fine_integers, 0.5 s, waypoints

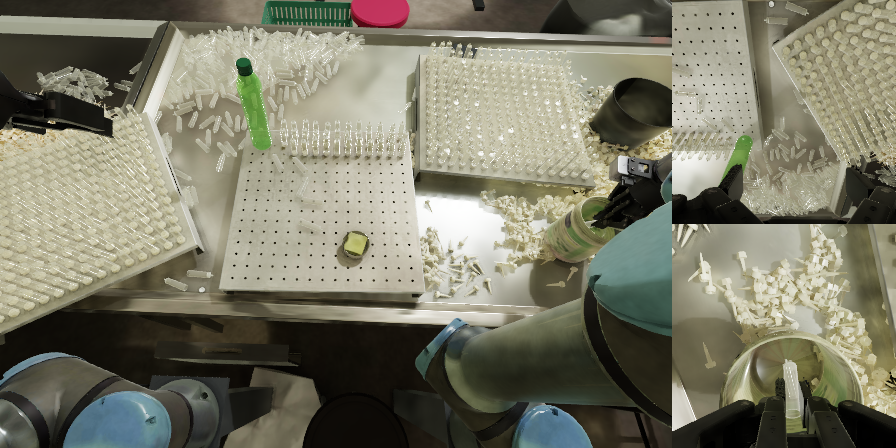R 409 -568 130, 1 0 -100, 94 -34 1, 14. L 380 357 411, 48 -2 -88, 1 100 -2, 88. Camera 86 2 747, 43 1 -90, 3 -100 1
40882,-56753,12973,25693,18004,88,1390,37995,35701,41089,128,26446,-257,8751

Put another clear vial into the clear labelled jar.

40861,-56724,10223,25722,18028,89,0,37995,35702,41090,128,26446,-257,8755
